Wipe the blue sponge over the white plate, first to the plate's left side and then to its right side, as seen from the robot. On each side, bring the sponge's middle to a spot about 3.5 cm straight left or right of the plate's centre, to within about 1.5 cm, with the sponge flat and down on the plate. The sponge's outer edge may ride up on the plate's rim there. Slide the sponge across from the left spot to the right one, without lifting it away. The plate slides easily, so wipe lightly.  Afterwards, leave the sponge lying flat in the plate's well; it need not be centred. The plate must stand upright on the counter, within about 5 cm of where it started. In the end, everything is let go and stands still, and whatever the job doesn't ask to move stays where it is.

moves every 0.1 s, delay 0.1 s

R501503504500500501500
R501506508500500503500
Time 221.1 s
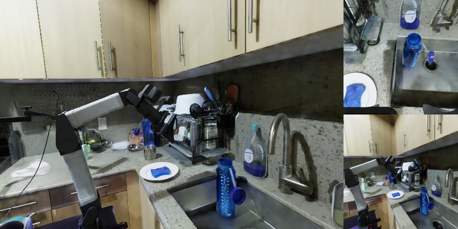C508 R495554430567566533546498411074

R502515517500500507500
R503523528500499511500
R502539540499500517500
R500549546497501521500
R495555551496502522500
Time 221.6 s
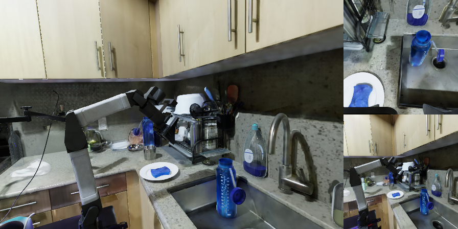C508 R495559439560572535548503412074

R493556554495503522500
R487558554494504521500
R483560553492505520500
R478559548491506519500
R477557544490506517500
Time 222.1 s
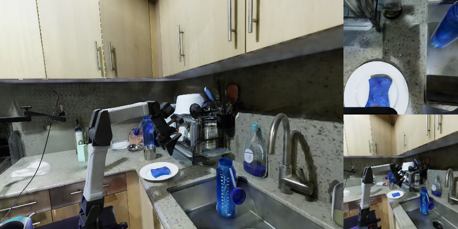C508 R490580462537588529547510412074

R478550535491506513500
R480545529491506511500
R484535519492505508500
R489527513493504506500
R494519506495503504500
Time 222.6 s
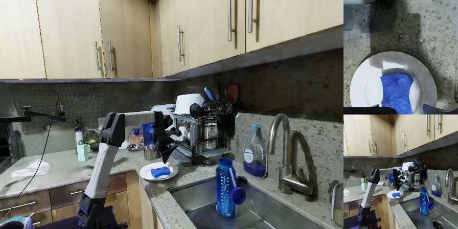C508 R481595475524595520542508410074

R497514503496502502500
R498512501496501502500
R498512501496501502500
R497512501496500502500
R497514500496500502500
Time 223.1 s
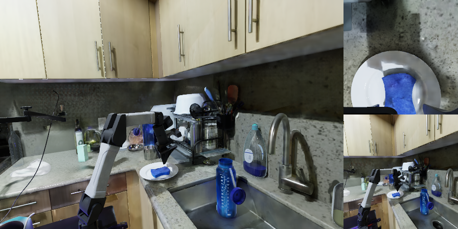C508 R481596476524595519540508409074

R497513499496500502500
R497509499497500502500
R498505498
R499503499
hold
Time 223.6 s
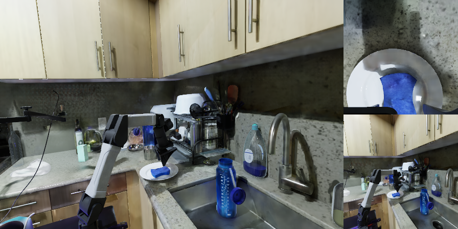C508 R480599476522596516539506408074

hold
R498504501
R497508503498500501500
R495518505496500503500
R495526506495500504500
R497529504494500505500
R499527501495501505500
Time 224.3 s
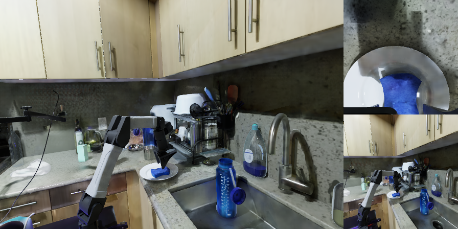C508 R478605477519598511540503408074

R500521500496501503500
R501515500497501502500
R501508500
R501504500
hold
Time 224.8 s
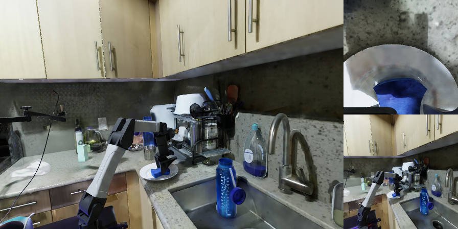C508 R478612477515599505539499408074

hold
hold
R501500501501500500488
R501500501501500500488
hold
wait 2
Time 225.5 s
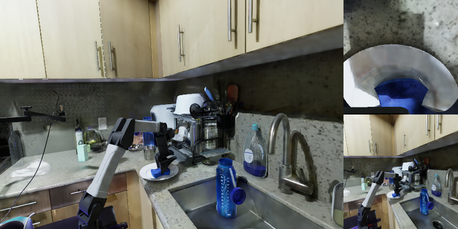C508 R478612477515599505539499408063

hold
hold
R496500505502498502500
R493500510505495504500
R488499516508494506500
R483498521510492508500
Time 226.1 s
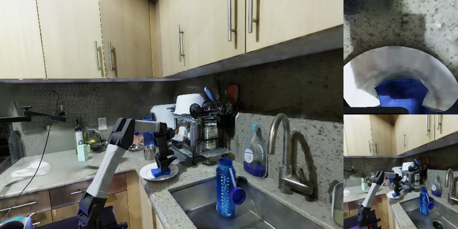C508 R478612479515599508539502408063

R479497522511491510500
R476496524512490511500
R479496521511491510500
R482496517509492508500
R487497511506494506500
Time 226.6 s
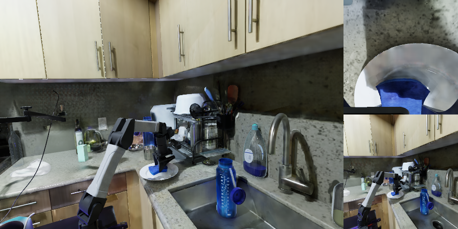C508 R473611486505597522544517412063

R490498507503496504500
R496501499498497499500
R503503493495498495500
R509504486490498491500
R514505479486499488500
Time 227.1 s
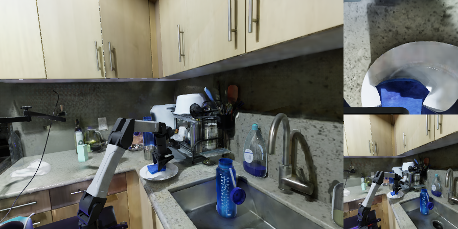C508 R472611487503597523546520413063

R517504472482498485500
R519503468480498484500
R519500468480498484500
R519498470481497484500
R516497475484497487500
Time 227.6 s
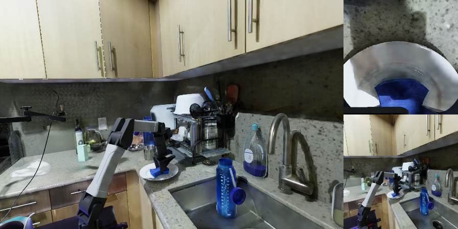C508 R477612478518598504547495412063

R512497480487497490500
R508497486491497494500
R504498491494498496500
R497500503500499501500
R492502513506500504500
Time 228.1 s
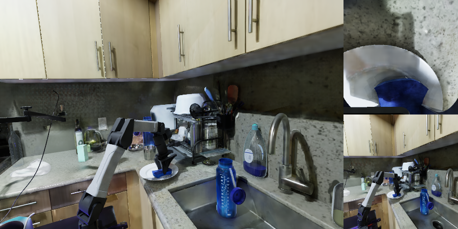C508 R481611473527596494546482413063

R487502520510500507500
R484502525513500510500
R484502520510500509500
R486501516508500508500
R492500507504499504500
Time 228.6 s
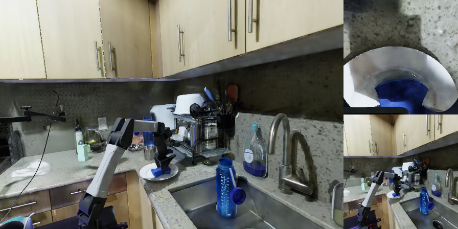C508 R478612478521598504546494412063

R497500500500499502500
R498500498
R498500498
R498500499
R498500499
R498500500
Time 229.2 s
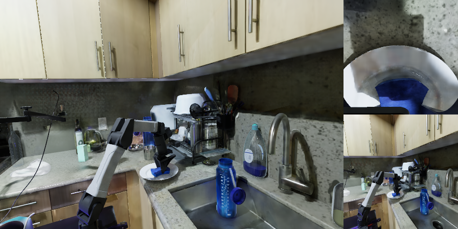C508 R478612479520598505546495412063

hold
hold
hold
hold
hold
hold
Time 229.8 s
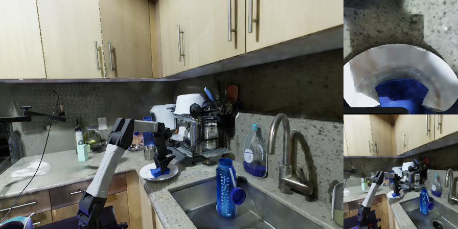C508 R477612479519598505546495412063

R500498501501500500511
R500498501501500500511
R501490502501500499505
R502482503502500498500
R504470505504500497500
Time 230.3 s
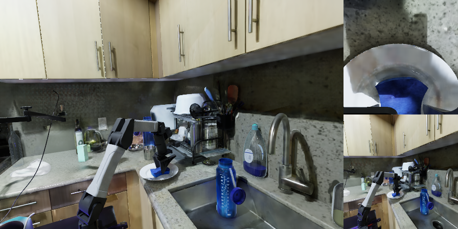C508 R477611479519598505547496412074

R504463506505500496500
R504463505505500496500
R503467504505500496500
R501477501503500498500
R500485500
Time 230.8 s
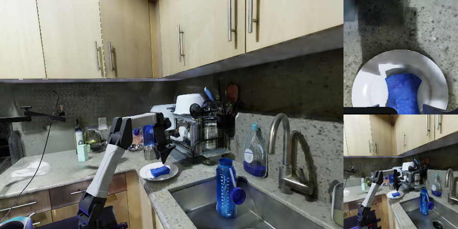C508 R479597481523597511547499412074

R500491500
R500497500
hold
hold
hold
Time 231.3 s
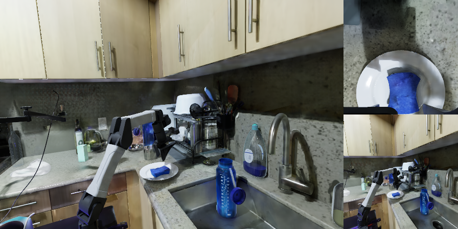C508 R479594481524596512547500412074

hold
hold
hold
hold
hold
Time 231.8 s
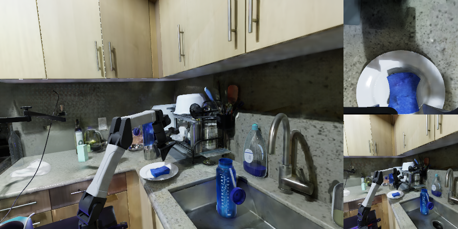C508 R479594481524596512547500412074

hold
hold
hold
hold
hold
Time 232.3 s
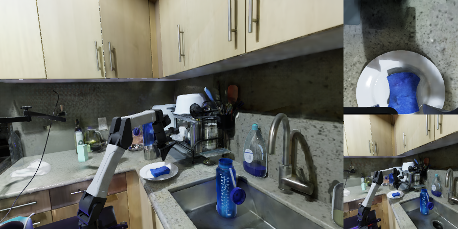C508 R479594481524596512547500412074

done
